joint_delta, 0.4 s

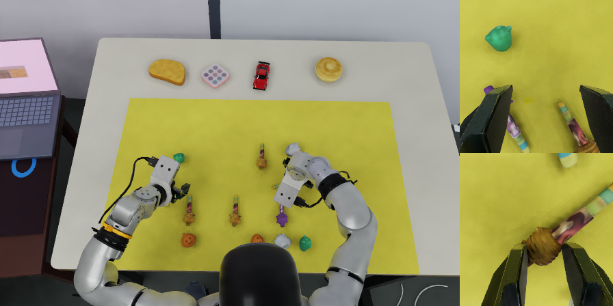R joints -88 -44 89 38 -14 -30 62, 356 -147 16, 14 -9 -99, 50 87 -1, 27. L joints -45 71 -25 -9 -80 57 2, 335 166 79, 58 -36 -73, -47 -88 6, 53. Camera -10 42 972, 43 -1 -90, -2 -100 0

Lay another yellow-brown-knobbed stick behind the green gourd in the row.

R499505500513500488501473 L365398444684551558520501
